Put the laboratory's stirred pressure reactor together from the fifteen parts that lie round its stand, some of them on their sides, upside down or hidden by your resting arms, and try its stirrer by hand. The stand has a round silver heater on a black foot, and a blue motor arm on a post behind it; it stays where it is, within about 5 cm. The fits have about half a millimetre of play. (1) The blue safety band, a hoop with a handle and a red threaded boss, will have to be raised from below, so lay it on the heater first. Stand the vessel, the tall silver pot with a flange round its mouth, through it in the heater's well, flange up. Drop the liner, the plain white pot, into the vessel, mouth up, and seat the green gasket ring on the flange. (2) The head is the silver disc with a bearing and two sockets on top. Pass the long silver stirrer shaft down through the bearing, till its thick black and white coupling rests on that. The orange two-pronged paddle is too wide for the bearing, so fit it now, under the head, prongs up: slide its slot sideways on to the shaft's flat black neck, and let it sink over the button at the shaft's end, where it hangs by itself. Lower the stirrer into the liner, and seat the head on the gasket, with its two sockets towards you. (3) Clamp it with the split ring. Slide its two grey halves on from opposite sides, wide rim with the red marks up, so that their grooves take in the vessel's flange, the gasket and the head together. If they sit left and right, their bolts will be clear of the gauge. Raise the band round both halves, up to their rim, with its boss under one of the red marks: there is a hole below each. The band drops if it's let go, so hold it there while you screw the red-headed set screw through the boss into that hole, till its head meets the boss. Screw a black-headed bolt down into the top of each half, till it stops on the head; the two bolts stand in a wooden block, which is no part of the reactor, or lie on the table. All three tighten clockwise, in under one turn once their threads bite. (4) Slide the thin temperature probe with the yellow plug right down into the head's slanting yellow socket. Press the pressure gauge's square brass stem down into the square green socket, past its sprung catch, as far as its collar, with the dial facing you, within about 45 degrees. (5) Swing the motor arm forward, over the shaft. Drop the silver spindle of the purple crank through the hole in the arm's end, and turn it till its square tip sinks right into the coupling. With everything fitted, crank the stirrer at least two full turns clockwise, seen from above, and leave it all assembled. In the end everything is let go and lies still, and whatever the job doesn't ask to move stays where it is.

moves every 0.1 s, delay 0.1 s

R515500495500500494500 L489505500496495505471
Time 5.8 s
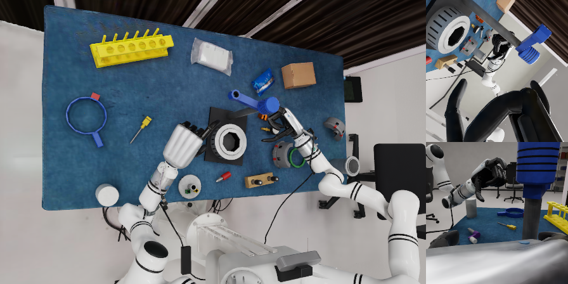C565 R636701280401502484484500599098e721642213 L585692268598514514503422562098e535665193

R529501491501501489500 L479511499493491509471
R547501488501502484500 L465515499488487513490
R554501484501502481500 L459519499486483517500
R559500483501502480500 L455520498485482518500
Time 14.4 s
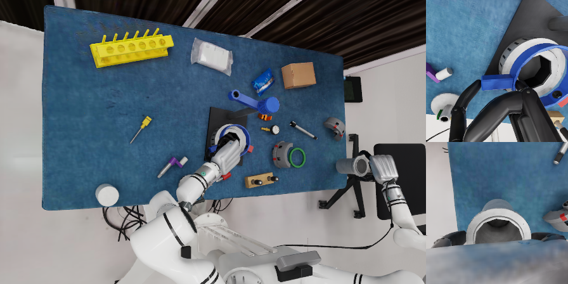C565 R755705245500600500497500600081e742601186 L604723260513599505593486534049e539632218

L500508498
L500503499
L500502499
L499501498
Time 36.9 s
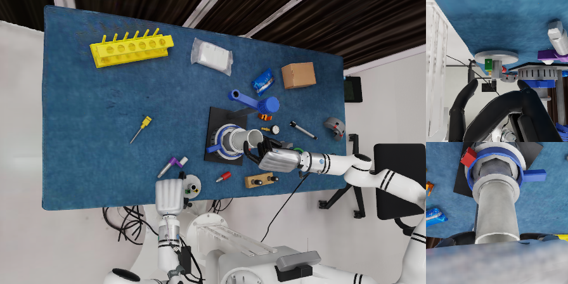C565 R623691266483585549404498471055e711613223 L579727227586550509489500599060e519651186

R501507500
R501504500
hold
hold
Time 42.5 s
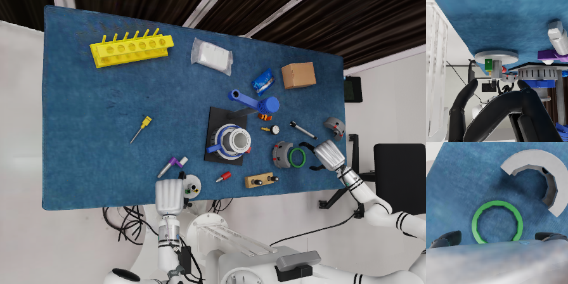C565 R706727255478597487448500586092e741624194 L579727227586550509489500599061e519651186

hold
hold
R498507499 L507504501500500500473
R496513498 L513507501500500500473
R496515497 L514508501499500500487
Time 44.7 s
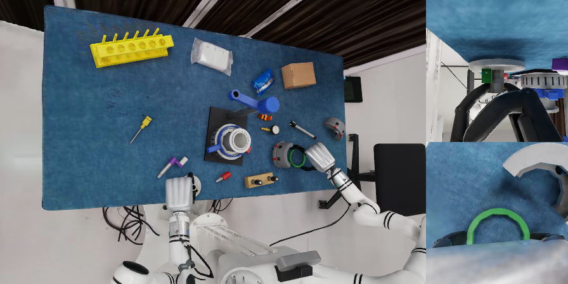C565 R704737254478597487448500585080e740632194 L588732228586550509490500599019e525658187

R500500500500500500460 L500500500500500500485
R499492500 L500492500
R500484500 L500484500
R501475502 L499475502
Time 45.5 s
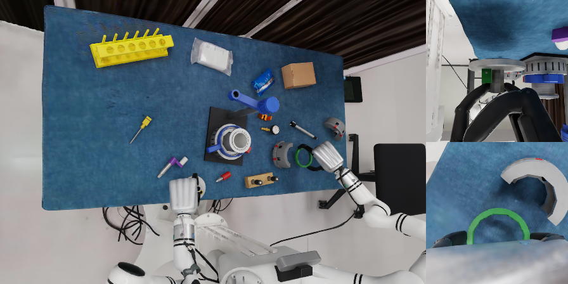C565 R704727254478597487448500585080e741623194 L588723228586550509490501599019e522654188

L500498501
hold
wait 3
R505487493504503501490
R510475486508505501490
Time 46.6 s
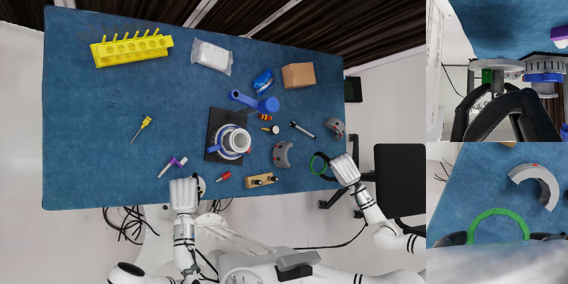C565 R709709245475597506456483588080e746616181 L588723228586550509490500599019e522654188

R460474496504489499490
R447479503501485498490
R439481506500482497490
R439481506500482497490
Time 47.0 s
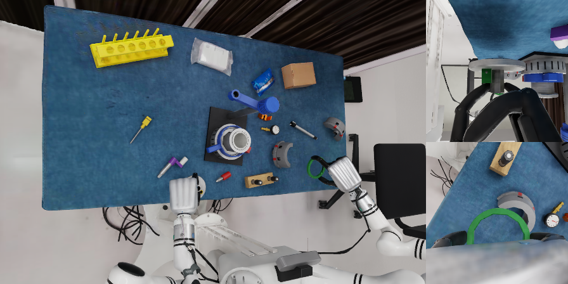C565 R689700244477597505439482577080e744610183 L588723228586550509490500599019e522654188

R439482506500482497490
R439481506500482497490
R440487509499482497490
R441492513498483498490
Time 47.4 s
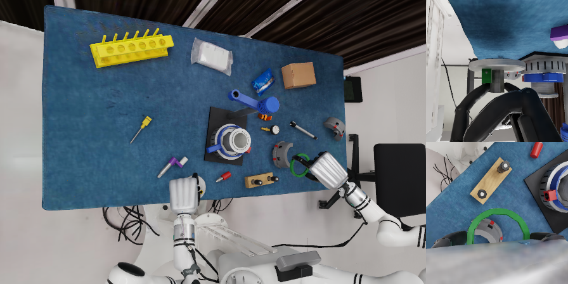C565 R666694247482598499421486560080e738606195 L588723228586550509490500599019e522654188

R443502520495483498490
R446509526493484498490
R452513529495485497490
R455513527495486497490
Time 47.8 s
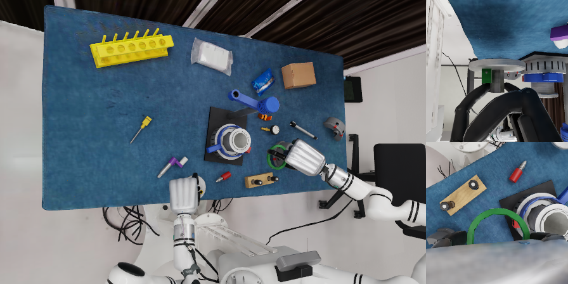C565 R644696255484598485410492543080e725606211 L588723228586550509490500599019e522654188

R460513526496487497490
R463513526497486496490
R467514521497488497490
R470514519499489497490
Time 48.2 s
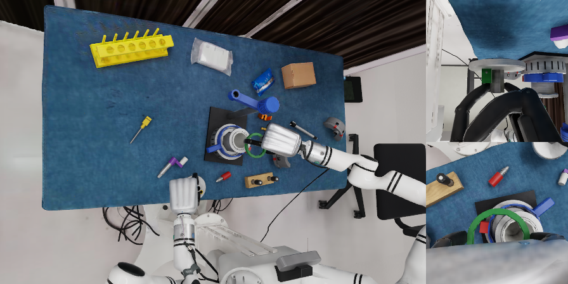C565 R628701264490596475404498528080e707609224 L588723228586550509490500599019e522654188

R482516510499493498490
R491515505500496499490
R498513500
R499508500
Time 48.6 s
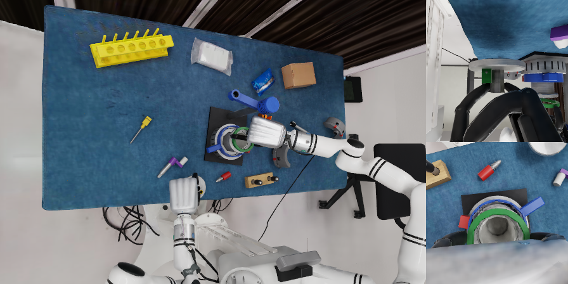C565 R623706267493596473403499523080e697612228 L588723228586550509490500599019e522654188

R500504499
R501502500
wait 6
R500500499
R501499497
R501502498
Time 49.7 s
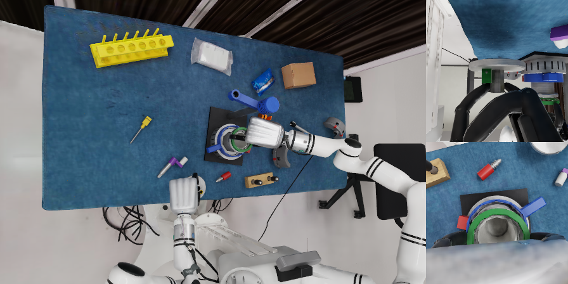C565 R623707266494596473402500522080e696614228 L588723228586550509490500599019e522654188

R500505500
R499504501
R499504500
R499505501
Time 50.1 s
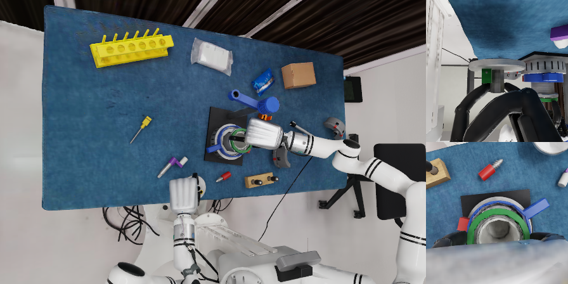C565 R623709266494596473403500522080e696615228 L588723228586550509490500599019e522654188

R499504500
R500500500
R500500500
hold
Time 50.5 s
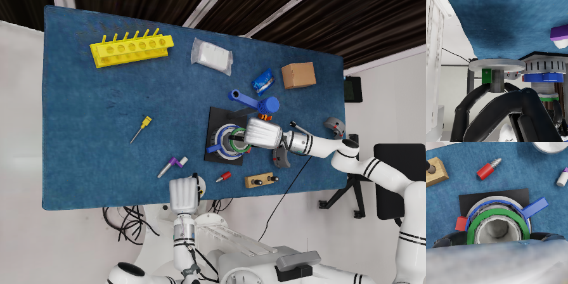C565 R623709267493596473403499522080e696616228 L588722228586550509490500599019e522654188

hold
R500500500500500500519
R500500500500500500519
R500500500500500500515
R500500500500500500505
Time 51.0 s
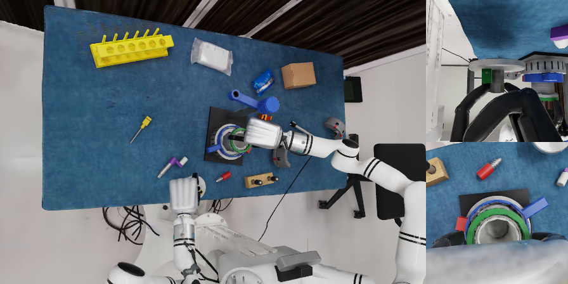C565 R623709267493596473403499522086e696615228 L588722228586550509490500599019e522654188

hold
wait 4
R500493500
R500485500
R505479500501502500500 L499487507504501498490
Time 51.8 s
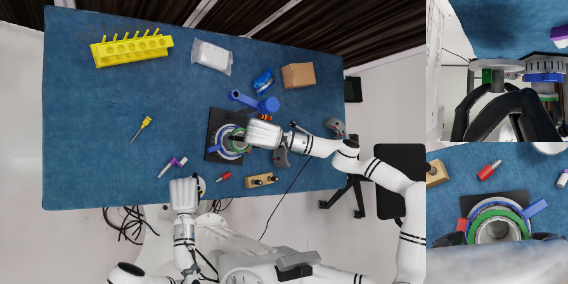C565 R623707266493596473403499522087e698613227 L588722228586550509490500599019e521653188

R509477500502505501500 L497474514508501495490
R520482499502512502500 L497461521511502493490
R529489497502517502500 L496455524512502493490
R531495494501518503500 L507459528510503496490
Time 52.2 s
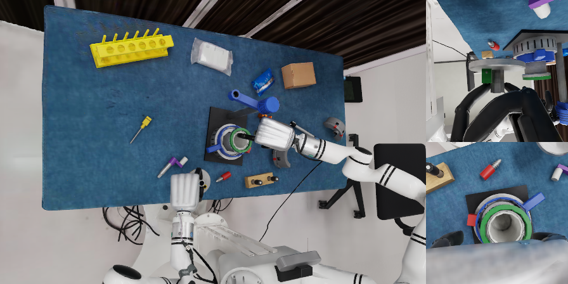C565 R630700267489597479406497535087e709610223 L587708236591540513491487599019e519647190

R525495494500517504500 L518468530505504498490
R527496494500518504500 L534478532499504501490
R529496493500519505500 L543486534495504504490
R537500497499524504500 L550488532493504503490
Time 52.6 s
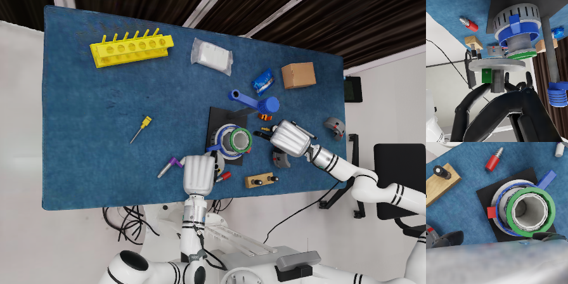C565 R642699265480597487418491556087e723613215 L598698250590542510496486599019e523640201

R545504502500528502500 L549489531493505504490
R548511507499530500500 L544491527493504503490e538476539
R547516510498531499500 L539492525494503503490e536475531
R546518512498531499500 L530494520496503503490
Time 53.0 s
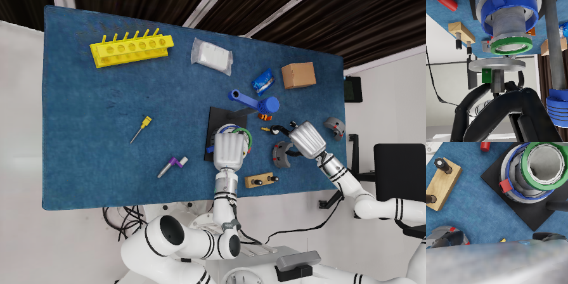C565 R661702269477597495448492585087e724614215 L615695262588548501502495600019e536633216

R544517512498530499500 L524494516497502502490
R544520514498530497500e483519514 L514497510498501502490
R541522517498530496500e477521517 L509497506
R537527520498529494500 L504500503
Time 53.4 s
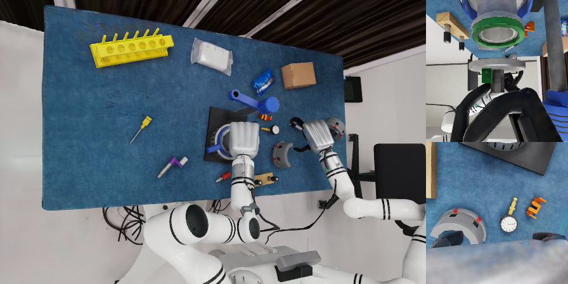C565 R680711275481598502489496599087e718621219 L622693266587550498504498600019e543628221

R534530523497528492500 L501500502
R528530522496525492500
R524527521497523494500
R519522517498518495500
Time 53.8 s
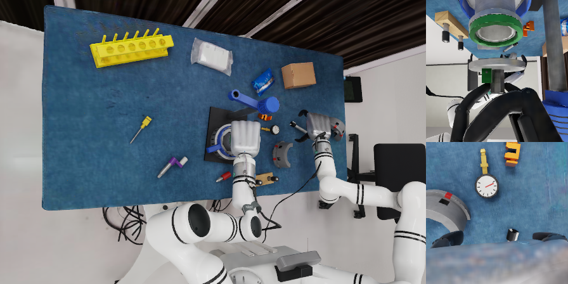C565 R694723284493600502526499597087e706631224 L622693267587550498504498600019e543628222

R514518513498514496500
R508512508499509498500
R504507504500505499500
R501503501
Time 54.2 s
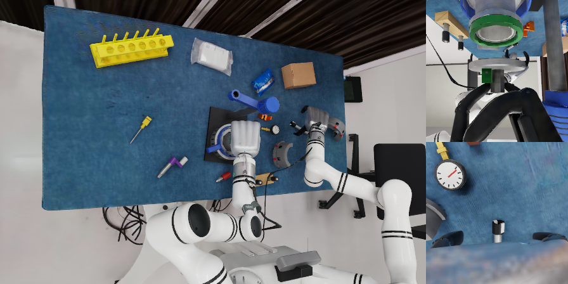C565 R698728288498600502539499592087e699638225 L622693267587550498504498600019e543628222

hold
hold
hold
hold
R500500500499500501460
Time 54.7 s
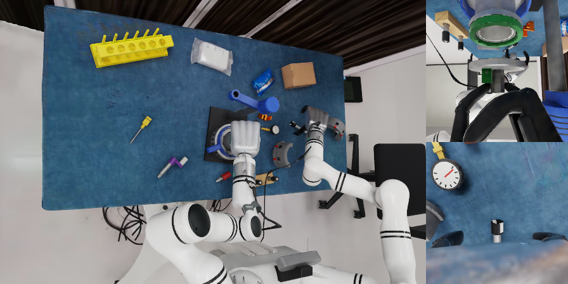C565 R698728288498600502539499592087e698638225 L622693267587550498504498600019e543628222

R500500500500500500460
R501500501500500500470
R500501500500500500490
hold
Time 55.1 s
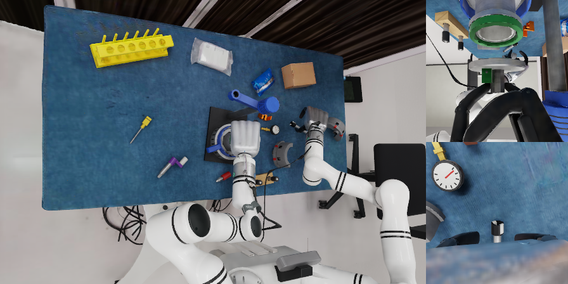C565 R698728288498600501539500592038e698638225 L622693267587550498504498600019e543628222

hold
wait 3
R500508499
R501514499
R500516498
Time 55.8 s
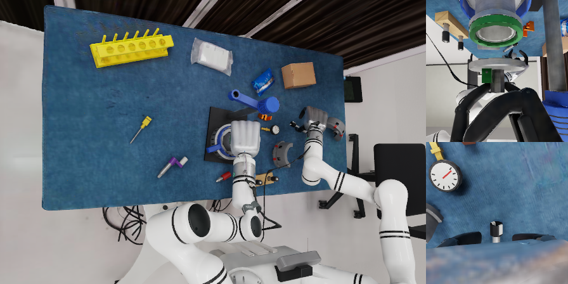C565 R698730288498600502539499592038e697640225 L622693267587550498504498600019e543628222

R500509499
R500508500
R500508500
R500509499
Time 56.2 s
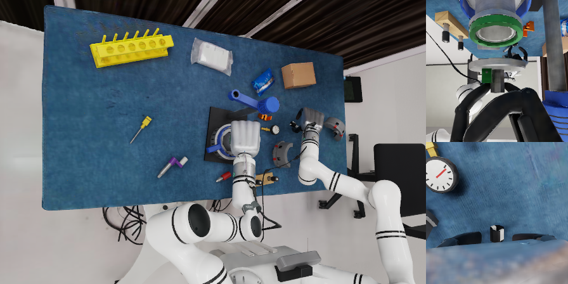C565 R698734288498600502539499592038e696643224 L622693267587550498504498600019e543628222

R500508499
R500508499
R500508499
R500506499
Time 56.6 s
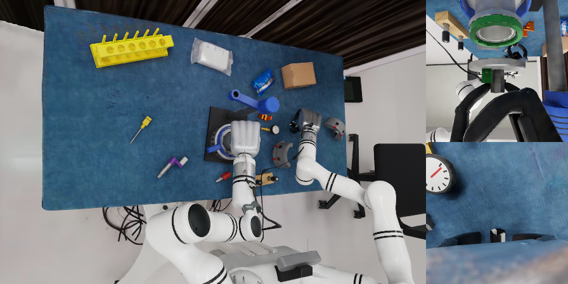C565 R698737288498600502539500592038e695645223 L622693267587550498504498600019e543628222

R500503500
hold
hold
hold
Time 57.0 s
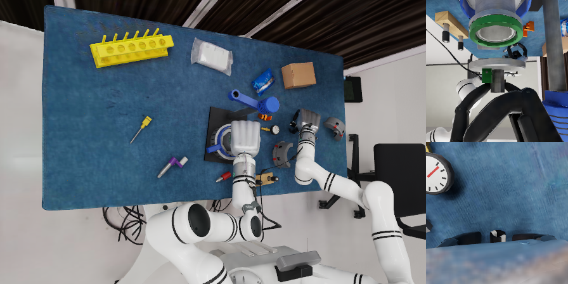C565 R698738288498600501540500592038e695646223 L622693267587550498504498600019e543628222

R499500500499500500464
R500500500499500500464
R499499500500500501487
R499499500500500501487
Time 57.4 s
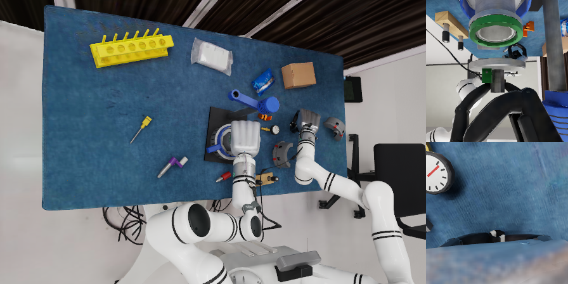C565 R698738288497600501539500592018e695646223 L622693267587550498504498600019e543628222

R500500500500500500487
R501492500
R501484500
R501474502
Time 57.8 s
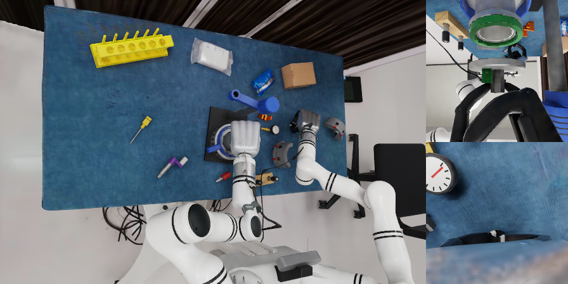C565 R698735287497600500539501592018e696643224 L622693267587550498504498600019e543628222

R500470502
R500480502
R500492501
hold
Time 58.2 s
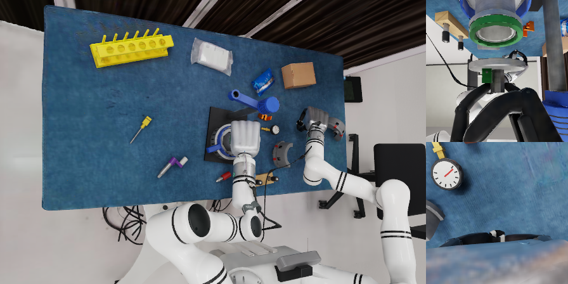C565 R698728288497600501539500592018e699638225 L622693267587550498504498600019e543628222

hold
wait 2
R490487498501499506490
R480475495503497511490
R474461494504496516490
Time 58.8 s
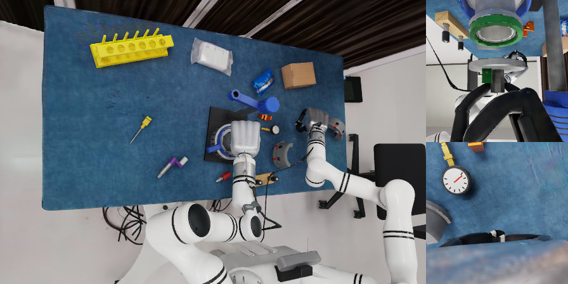C565 R693723287489599502537502593018e703633225 L622693267587550498504498600019e543628222

R469456491504495519490
R466451492505495521490
R464451491505495521490
R462450490505494522490
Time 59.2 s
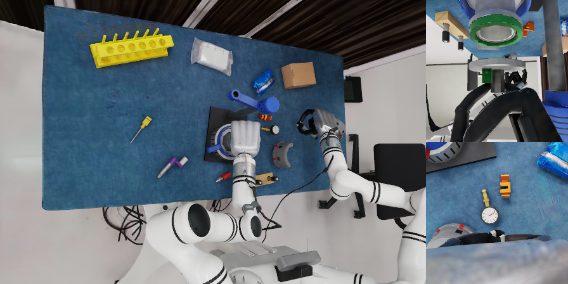C565 R679705283460592506530506595018e715620221 L622693267587550498504498600019e543628222

R461452489505494523490
R461454489505494524490
R460454489505494524490
R459455489505494523490
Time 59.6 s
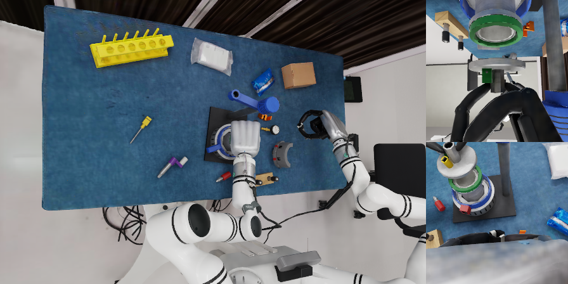C565 R662686278431572507519509598018e724613214 L622693267587550498504498600019e543628222

R459455489506494523490
R458456489506493524490
R459456488505493524490e511504489
R458456488505494524490e507509494
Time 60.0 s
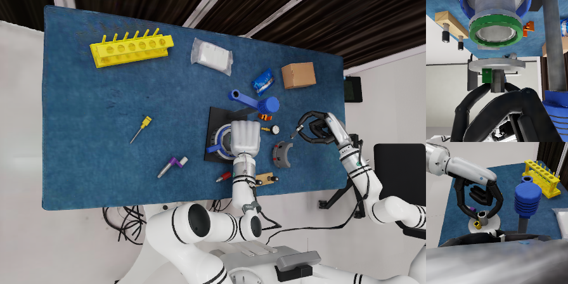C565 R645667273410543504508507599018e730614209 L622693267587550498504498600019e543628222

R458457488506494523490
R458459488505494523490
R459461488504493523490
R469478491504495518490
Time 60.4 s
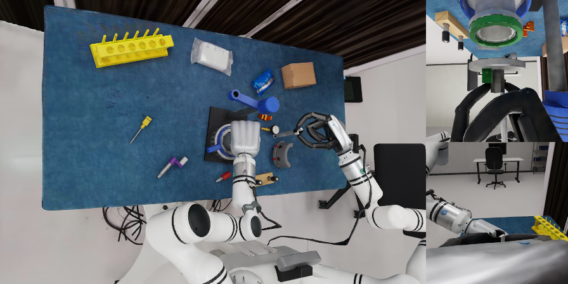C565 R628649268401511498498501600018e731623209 L622693267587550498504498600019e543628222

R479496493502497513490
R490513497500499506490
R496519499
R500516500
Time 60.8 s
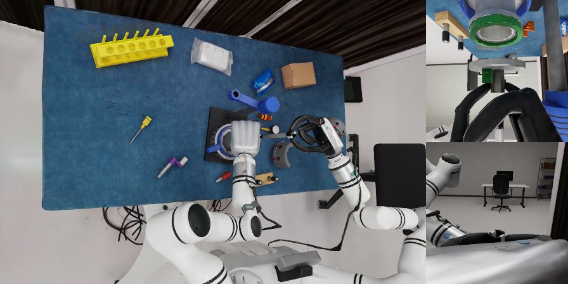C565 R623651267400500495495497600018e729635208 L622693267587550498504498600019e543628222

R500510500
R500504500
R500502500
hold
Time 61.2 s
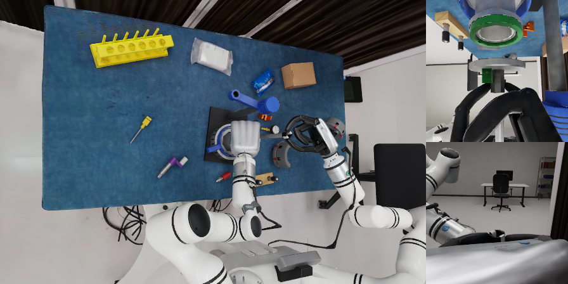C565 R623653267400500495495498600018e729637208 L622693267587550498504498600019e543628222

hold
R499500499499500499490
R498499499498500498490
R497501499
R499503500
R500506500
